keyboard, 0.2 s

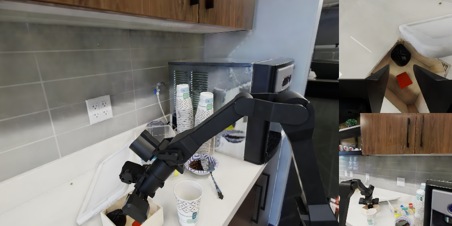R -131 423 436, -63 77 1, 10 6 99, 43. Camera 513, -1 32 95, 100 4 0

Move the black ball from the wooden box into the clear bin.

> a3 f4 w1 z12
